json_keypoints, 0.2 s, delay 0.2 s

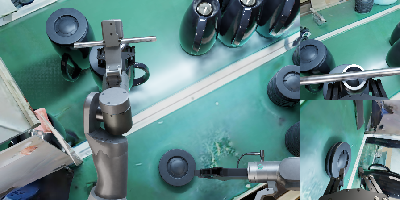R 202 -105 79, 46 77 -45, 27 36 89, 29. L 570 -46 288, 75 -33 -57, -41 -91 -1, 50. Camera 197 61 1087, 25 -14 -96, -48 -88 0
{"right": {"points": [147.4, -197.4, 132.8, 195.4, -114.2, 56.8, 208.8, -96.4, 100.7]}, "left": {"points": [480.3, -5.7, 357.0, 555.7, -77.4, 287.8, 584.4, -13.8, 288.4]}}

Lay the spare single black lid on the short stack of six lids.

{"right": {"points": [140.2, -199.8, 114.8, 191.1, -117.0, 40.2, 203.4, -99.4, 84.2]}, "left": {"points": [480.3, 1.4, 359.3, 568.8, -45.3, 291.6, 578.4, -18.7, 291.6]}}
